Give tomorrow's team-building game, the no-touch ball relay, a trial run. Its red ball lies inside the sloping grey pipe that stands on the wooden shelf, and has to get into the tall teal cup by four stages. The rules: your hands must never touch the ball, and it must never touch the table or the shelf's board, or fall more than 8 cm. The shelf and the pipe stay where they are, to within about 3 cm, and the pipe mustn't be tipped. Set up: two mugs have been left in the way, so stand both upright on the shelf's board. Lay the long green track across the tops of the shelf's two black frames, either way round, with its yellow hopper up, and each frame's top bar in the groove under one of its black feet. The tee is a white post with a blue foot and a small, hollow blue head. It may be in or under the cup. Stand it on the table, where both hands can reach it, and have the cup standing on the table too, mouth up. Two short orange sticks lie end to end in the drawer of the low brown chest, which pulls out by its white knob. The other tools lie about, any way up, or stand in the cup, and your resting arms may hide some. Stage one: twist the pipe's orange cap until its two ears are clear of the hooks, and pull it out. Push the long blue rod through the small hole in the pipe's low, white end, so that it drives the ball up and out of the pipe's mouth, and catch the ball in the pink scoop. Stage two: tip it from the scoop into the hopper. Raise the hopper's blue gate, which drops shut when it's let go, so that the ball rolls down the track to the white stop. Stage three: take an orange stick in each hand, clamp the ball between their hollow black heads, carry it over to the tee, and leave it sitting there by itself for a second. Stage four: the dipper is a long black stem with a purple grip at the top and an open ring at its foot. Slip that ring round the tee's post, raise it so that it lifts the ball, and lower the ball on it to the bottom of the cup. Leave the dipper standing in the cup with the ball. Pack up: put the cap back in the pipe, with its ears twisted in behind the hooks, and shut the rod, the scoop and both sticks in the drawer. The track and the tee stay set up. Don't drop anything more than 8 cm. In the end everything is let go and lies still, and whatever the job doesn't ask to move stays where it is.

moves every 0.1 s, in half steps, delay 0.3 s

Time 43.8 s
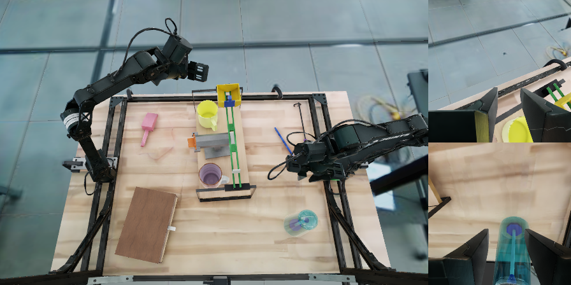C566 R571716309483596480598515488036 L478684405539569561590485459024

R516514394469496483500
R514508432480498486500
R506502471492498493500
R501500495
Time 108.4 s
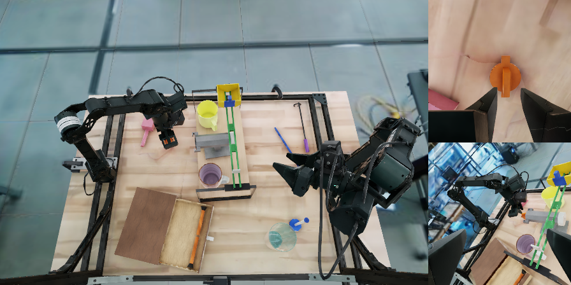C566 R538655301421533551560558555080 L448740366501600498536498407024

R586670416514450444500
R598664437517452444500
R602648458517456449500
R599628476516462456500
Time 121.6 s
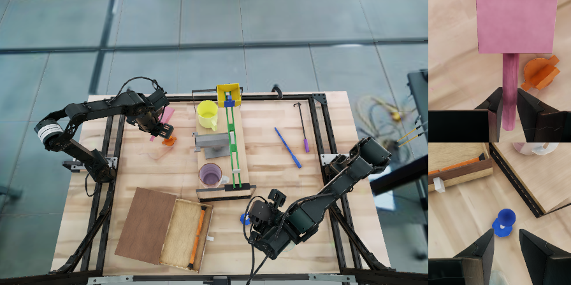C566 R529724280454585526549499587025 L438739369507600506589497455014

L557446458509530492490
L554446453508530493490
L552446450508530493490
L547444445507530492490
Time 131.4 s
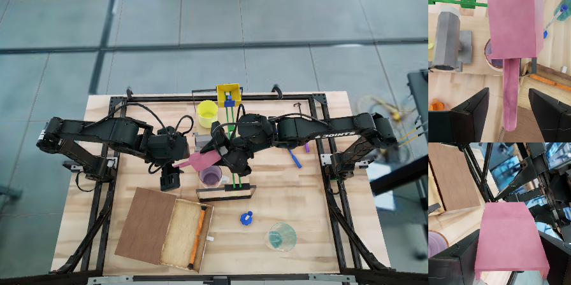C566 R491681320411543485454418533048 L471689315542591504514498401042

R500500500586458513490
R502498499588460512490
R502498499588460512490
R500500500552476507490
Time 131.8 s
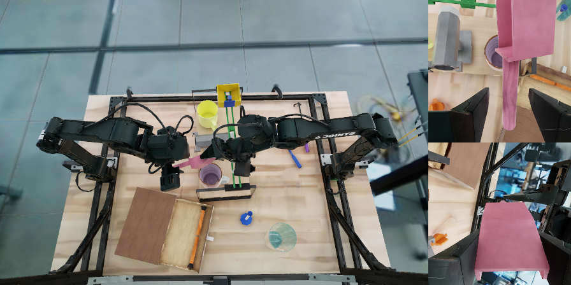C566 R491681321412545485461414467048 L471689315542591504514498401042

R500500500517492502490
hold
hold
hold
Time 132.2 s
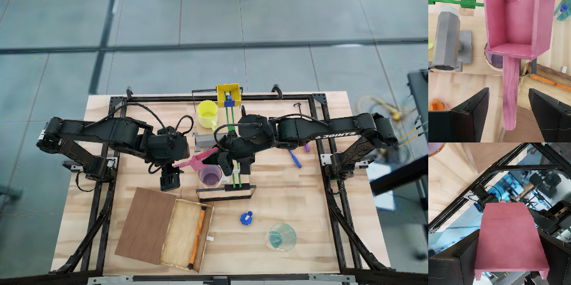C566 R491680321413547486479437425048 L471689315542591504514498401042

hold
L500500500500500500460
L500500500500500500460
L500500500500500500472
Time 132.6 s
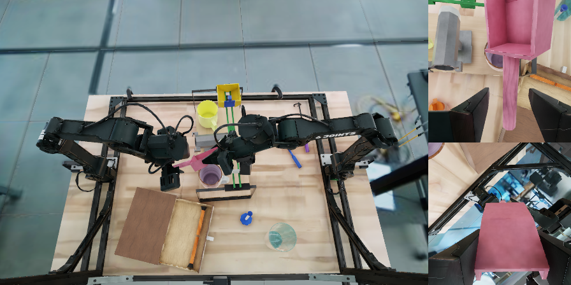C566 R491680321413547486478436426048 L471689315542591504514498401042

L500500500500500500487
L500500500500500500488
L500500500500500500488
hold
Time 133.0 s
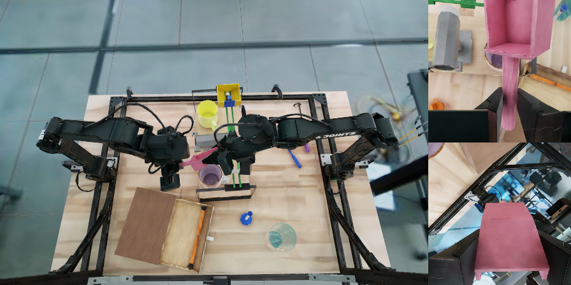C566 R491680321413547486478436426048 L471689315542591504514498401014

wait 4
R501500502500500500518
R500502500500500500518
R500500500500500500515
hold
hold
hold
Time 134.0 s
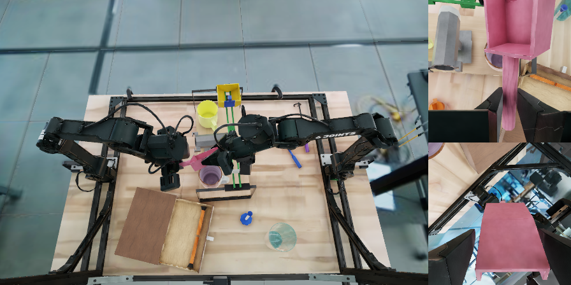C566 R491680321413547486478436426063 L471689315542591504514498401014

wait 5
R527486503
R578462511
R593460514
R555478508
R514498501
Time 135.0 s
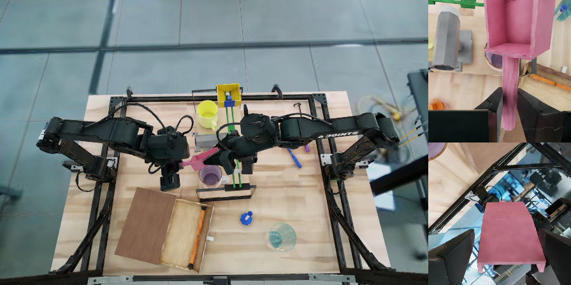C566 R494678321413547486478436426064 L471689315542591504514498401014

hold
hold
hold
hold
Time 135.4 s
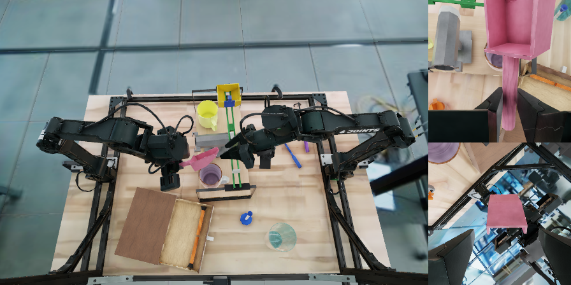C566 R504673323413546486478436426064 L471689315542591504514498401014

L493510504505498504490
L485518511507498508490
L480522514508496509490
L485514511505498504490
L485516511506496503490
L484520512507496508490
L482522513508496509490
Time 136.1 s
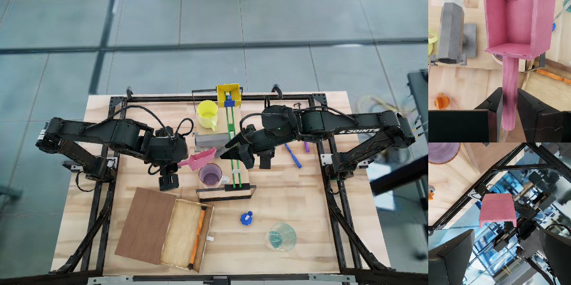C566 R504673323413546486478436426064 L468692317538592508515502401014

L482522513508498509490
L480522514509498508490
L480520514508496507490
L487514510505496504490
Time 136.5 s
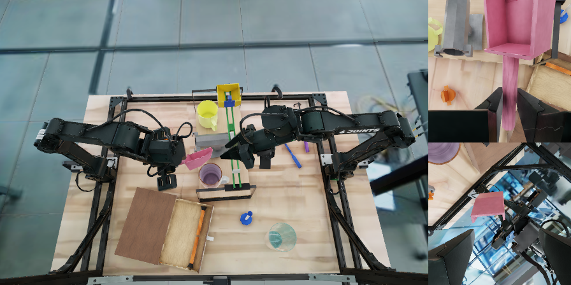C566 R504673323413546486478436426064 L465696319534593513516508402014

R500500500490506499500 L484514509506498506490
R500500500479510496500 L484518512507498508490
R500500500473512497500 L480522514508496509490
R500498500473512497500 L480522514507496508490
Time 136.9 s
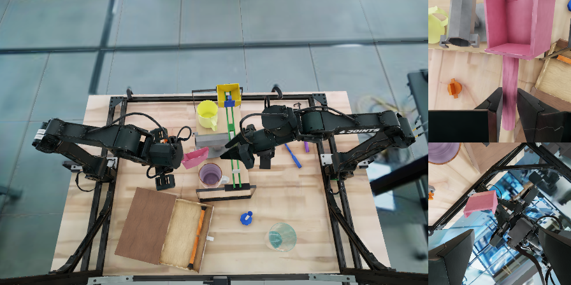C566 R504674323413546486478436427064 L462699321529594518518513402014

R500498500475512496500 L480520514508496507490
R500498500475512496500 L480520514508496507490
R500500500477510497500 L484518512508498507490
R500500500477510497500 L482518513507498508490
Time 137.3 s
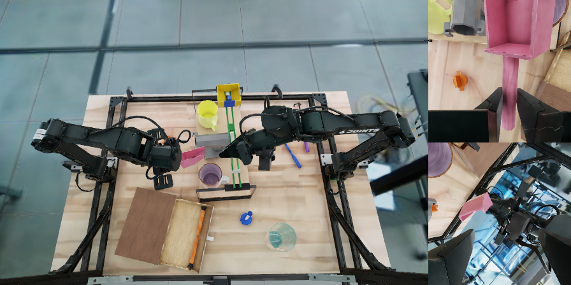C566 R504674323413546485471425440064 L458703323524594523518519404014

R499500498476512498500 L480520514507496508490
R499498498474512499500 L480522514507496508490
R500498500473512497500 L480520514509498508490
R500500500475512496500 L480520514509498508490
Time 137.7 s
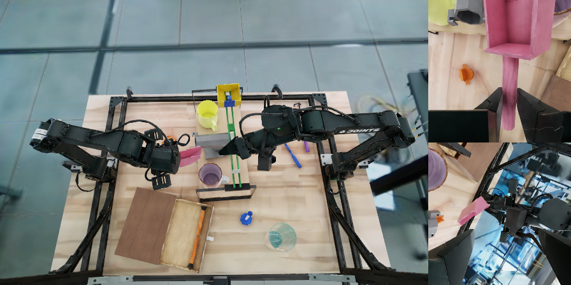C566 R504674323412546485465418456064 L455707326519594528519525405014

R501498502475514496500 L482520513508496507490
R500498500477512497500 L484518512507496508490
R500498500476510498500 L484518512507496508490
R498498501476512498500 L482520513507498508490
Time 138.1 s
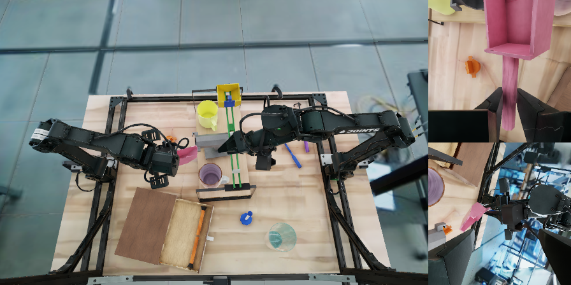C566 R504674322412545484459412475064 L451711328513593534519531407014

R498500501473514497500 L481522515509498508490
R500498500473512497500 L481522515509496508490
R500500500473512497500 L483522514509496508490
R500498500473512497500 L480522514508496509490
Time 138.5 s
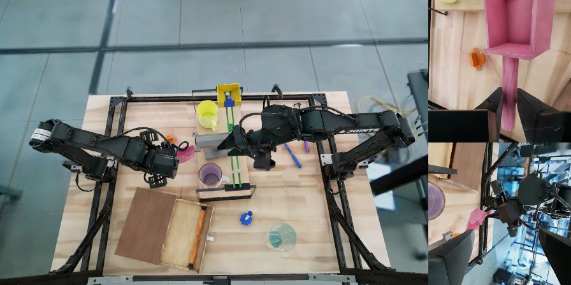C566 R505674322412544485456410493064 L448714330508592539519537409014

R500500500479510496500 L485516511507498508490
R500500500477510497500 L488518511507498508490
R501500497475512496500 L491524512509498508490
R499500498470514496500 L490526515509498508490
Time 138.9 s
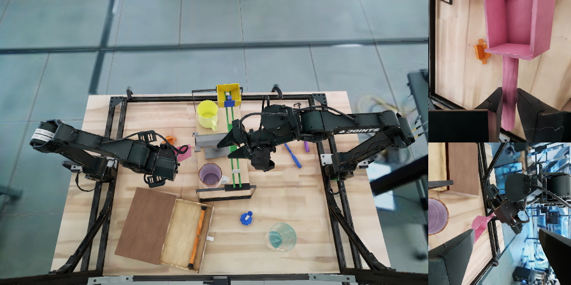C566 R505675322411544485454412514064 L444718333502590544519543412014

R500498500470514496500 L490526515509498508490
R500498500471514498500 L488526516509498508490
R500498500473514497500 L488526516509498508490
R500498500470514496500 L497524515509498508490
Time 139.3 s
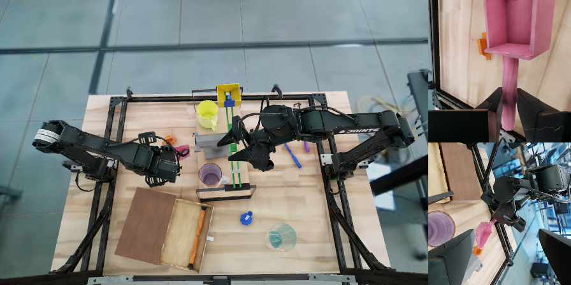C566 R505675321411544485454418533064 L442723335496587549517549415014

R500498500468514496500 L503524514509498508490
R500498500468516496500 L507524517512498509490
R500498500468516497500 L507522517511498507490
R500498500470514496500 L506520515510498506490
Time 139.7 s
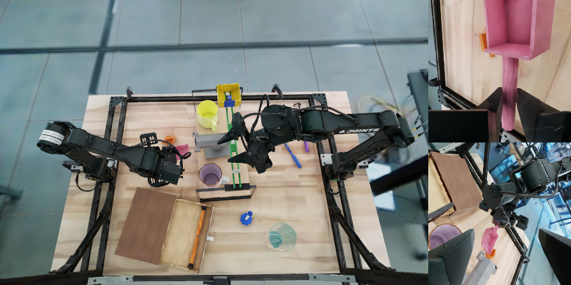C566 R505675321411543485456427553064 L441728338491583555515555418014

R500500500475510496500 L504518511507498505490
R500496500477510497500 L508510509507500505490
R500498500476512498500 L514502508506500503490
R500498500476512498500 L517500509505500501490
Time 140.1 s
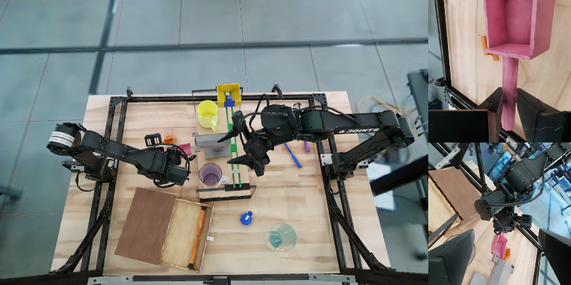C566 R505675321411542486462443573064 L443733341486578561513562423014

R500500500478510499500 L514500508504500500490
R500500500480510498500 L511502507504502500490
R499498498483508498500 L510502506504502500490
R500496500486508499500 L510500506505500501490
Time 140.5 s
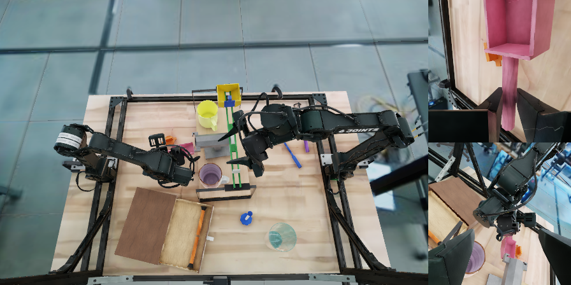C566 R505675321410542486466455583064 L445733343485576563512565425014

R500498500487506498500 L510500506
R500500500487506498500 L509500504
R500498500488504500500 L506500503503500501490
R500498500486506499500 L506498503
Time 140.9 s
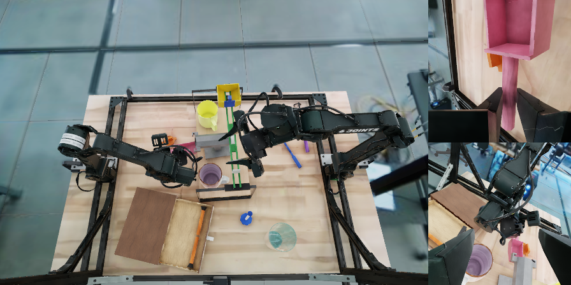C566 R505675320410542487470465589064 L447734344486574566511567427014

R500500500482510497500 L506498503504500500490
R500500500479510496500 L507496505
R500498500478510499500 L506498503
R500496500478510499500 L506498503502500499490
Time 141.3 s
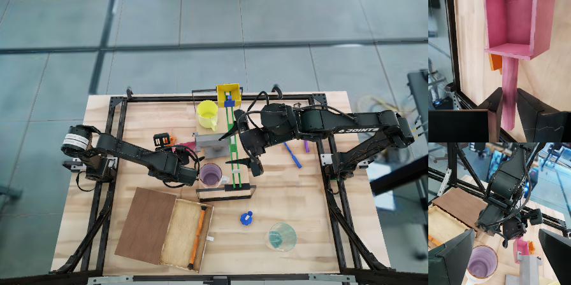C566 R505675320410542487475476594064 L449734344485573567511568428014

R500500500477510497500 L508496502
R500498500478510499500 L508498502503502501490
R500498500480510498500 L507496505
R500500500486506496500 L505498504
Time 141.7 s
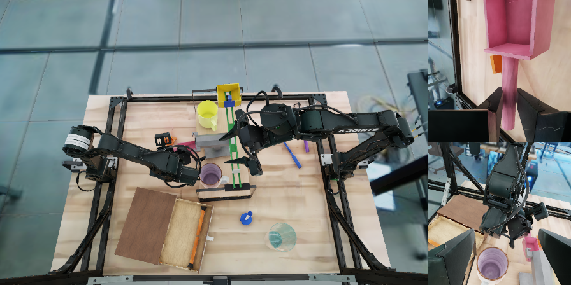C566 R505675320410542488481488598064 L450733345486572568511569429014

R500498500493504500500
hold
hold
hold
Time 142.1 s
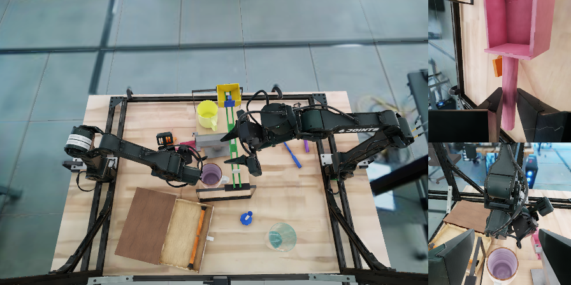C566 R505674320410542488487500599064 L452733345486572569510570429014

hold
R505506504499502498500
R518530511493508488500
R537562520484516477500
R557592532478528466500
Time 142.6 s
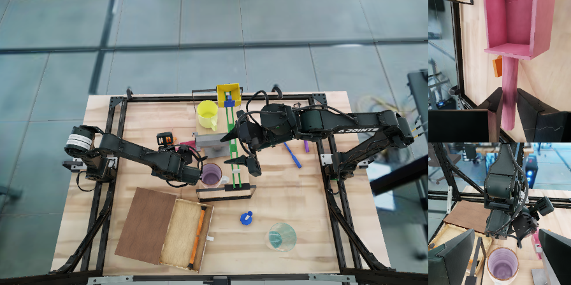C566 R505675320410542488487501599064 L452733345486571569510570429014

R579616538473536458500
R600632542470544452500
R620642544470552451500
R637644542471558450500
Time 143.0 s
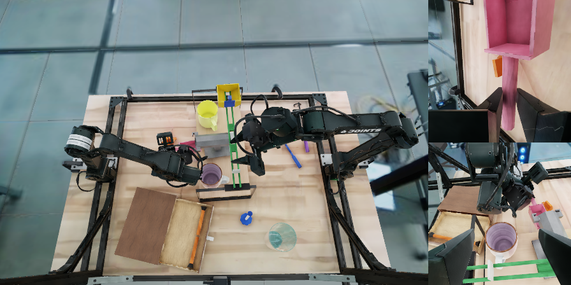C566 R513687324418556495502513599064 L452733345486571569510570429014

R647640536475560448500
R654632532477562448500
R656618524484560452500
R651602518489556456500
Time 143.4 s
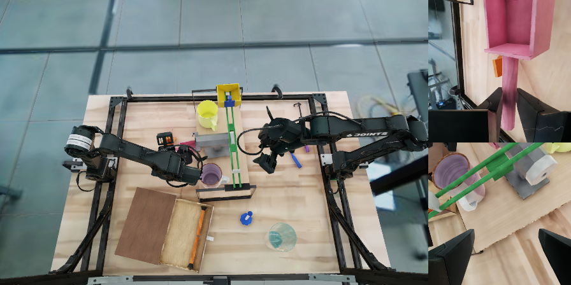C566 R538714332442581507544524586064 L452733345486571569510570429014

R635584510493550463500
R612566507497542470500
R585546504498532476500
R552526502501518486500
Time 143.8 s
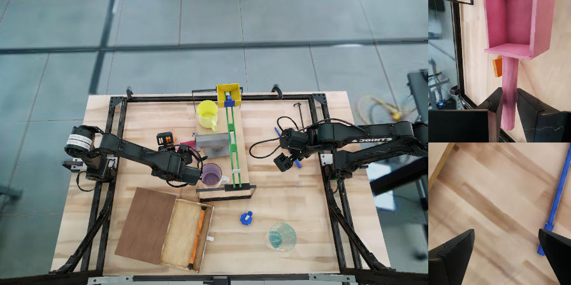C566 R567736336476596515581511558064 L452733345486571569510570429014

R521510500500506496500
hold
hold
hold
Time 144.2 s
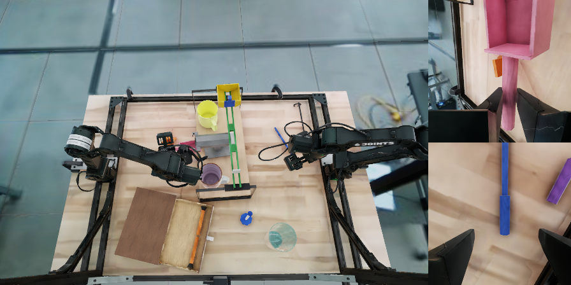C566 R581743337493598517591499542064 L452733345486571569510570429014

hold
R498510501502500499479
R495520503502500499479
R496528505499500498482
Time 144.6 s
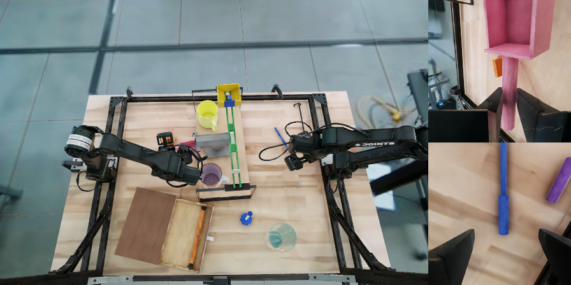C566 R581744337493598517591499542064 L452733345486571569510570429014

R498528504499500498493
R498528504
R498526504
R496526505
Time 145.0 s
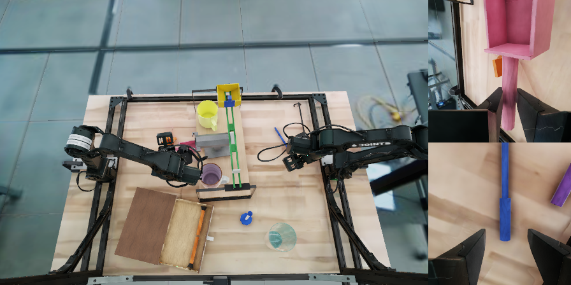C566 R581747337494598517591499542040 L452733345486571569510570429014

R498526504
R499524503
R499520503
R499512503500500500462
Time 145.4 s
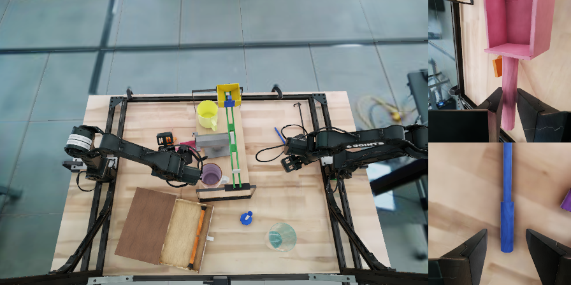C566 R580753338494598517591499542038 L452733345486571569510570429014

R498504501501500502462
R502500499500500500475
R502500499500500500488
R500500500500500500488
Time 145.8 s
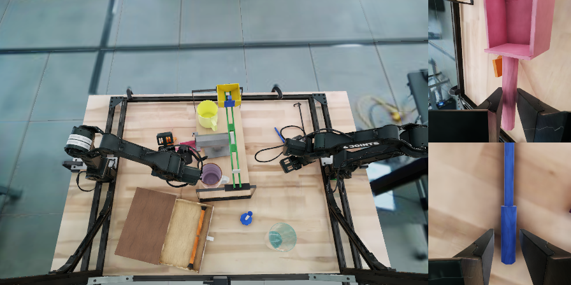C566 R580756339494598517591499542019 L452733345486571569510570429014

R500500500500500500488
R498482501500498500490
R498464504500494500490
R494462510499480498490
R493470516498468497490
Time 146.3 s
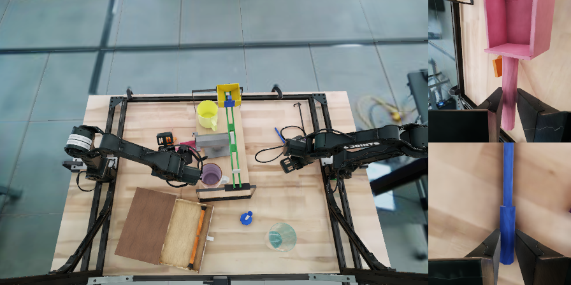C566 R580756339493598517591499542013 L452733345486571569510570429014

R488484519497460499490
R492494518497460499490
R495500519499460498490
R495502519499460498490
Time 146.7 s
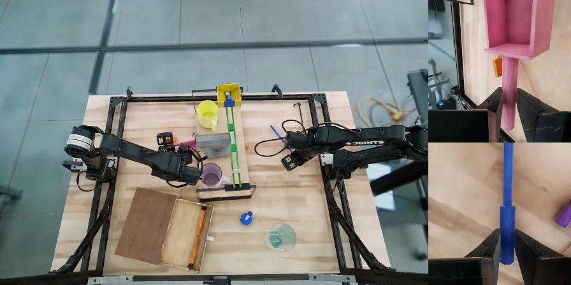C566 R579749341492599515581498559013 L452733345486571569510570429014

R493502520499460498490
R495502519499460498490
R495500519500458500490
R494500522501458502490
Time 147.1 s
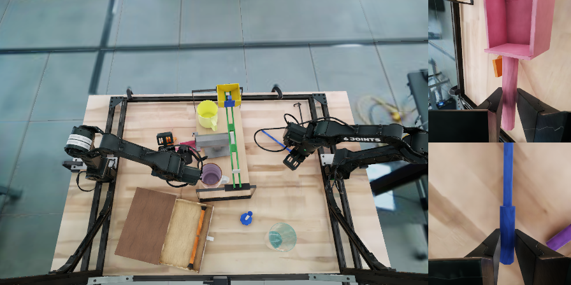C566 R579749345490599511564498576013 L452733345486571569510570429014

R496500521500460500490
R497500518500464500490
R498500513500476500490
R498500513498478501490
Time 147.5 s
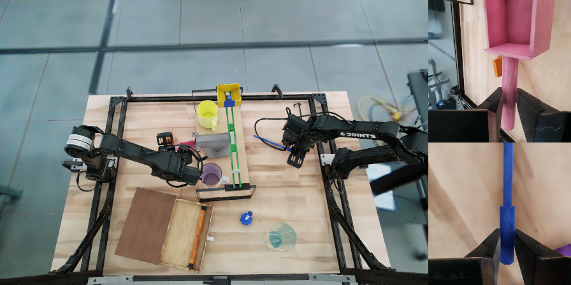C566 R578750349487599507540499592013 L452733345486571569510570429014

R498500513498476501490
R498500513501474502490
R498500508501482502490
R498500508500486500490
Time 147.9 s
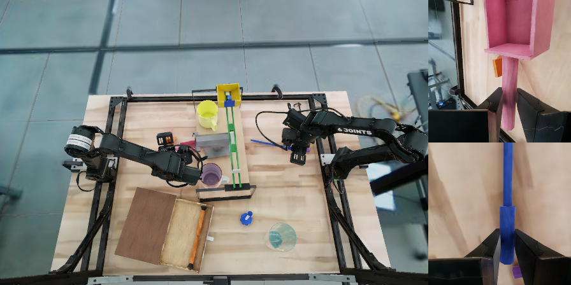C566 R578750352486599504522500597013 L452733345486571569510570429014

R496500509500484500490
R497500511501482502490
R496500509501484502490
R497502506500486500490
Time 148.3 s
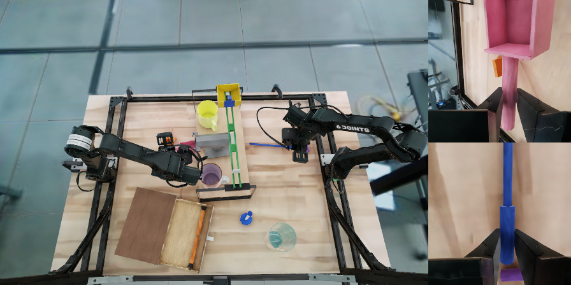C566 R578750354485599502509500600013 L452733345486571569510570429014

R497502506500488500490
R495500507498488501490
R493500508499486503490
R493500508501486502490
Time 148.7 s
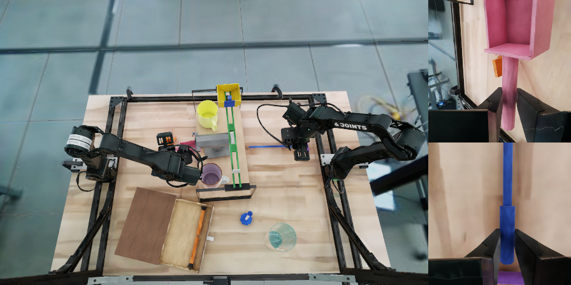C566 R578750355484599500498500600013 L452733345486571569510570429014

R495500507500488500490
R495500507500488500490
R495500507501488502490
R496500505499488503490
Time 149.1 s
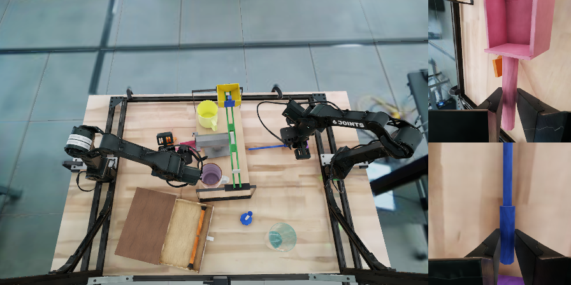C566 R577751357483599498489500599013 L452733345486571569510570429014

R496498505499494503490
hold
hold
hold
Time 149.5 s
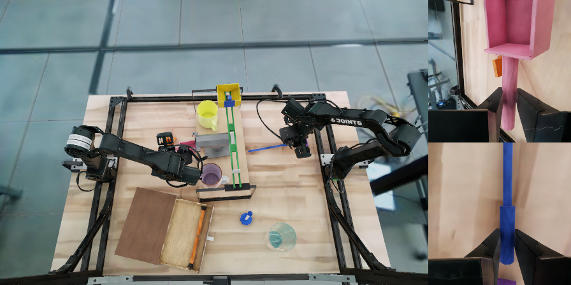C566 R577751358482598497480500598013 L452733345486571569510570429014

hold
R500510500
R500518500497500499490
R502522499
R500520500
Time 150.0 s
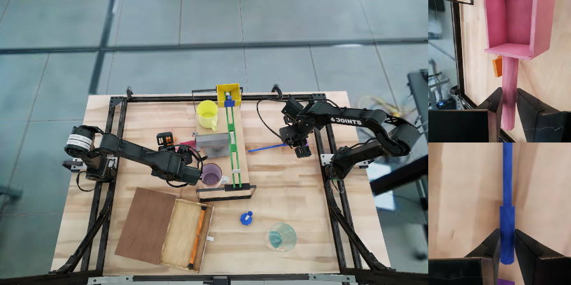C566 R576751359482598497481500598013 L452733345486571569510570429014

R500518500
R502516499
R500508500499498498518
R500502500499498498518
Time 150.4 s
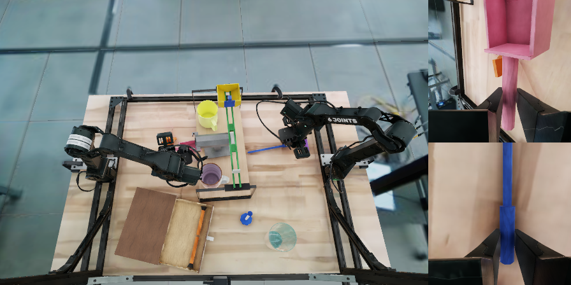C566 R576755359482598496481501598013 L452733345486571569510570429014

R500500500500500500515
hold
hold
hold
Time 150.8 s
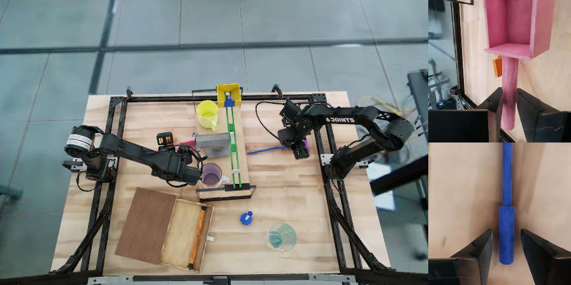C566 R576756359483598495481502598029 L452733345486571569510570429014

hold
R503478501
R505456501
R508444507498500508500
R513442511496498516500
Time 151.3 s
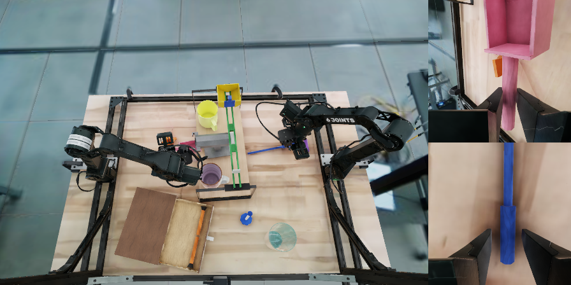C566 R576755359482598496481501598030 L452733345486571569510570429014

R512460514494498526500
R511480512494498529500
R508494509495498524500
R508500507495498524506
